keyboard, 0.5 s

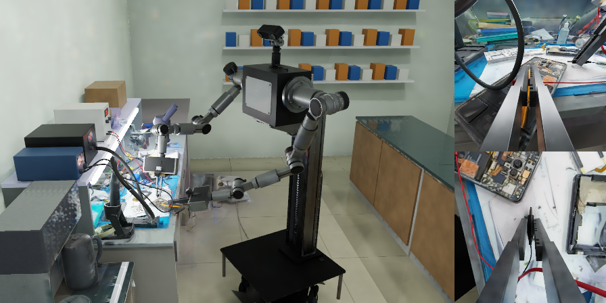R -327 840 1717, -7 91 -40, -99 0 17, 9. L -254 828 1608, -98 17 7, 8 0 100, 2. Base. Camera 861, 0 34 94, 100 0 0

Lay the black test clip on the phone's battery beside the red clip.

R> d12 r31 s59 k2 q11 j1 x4
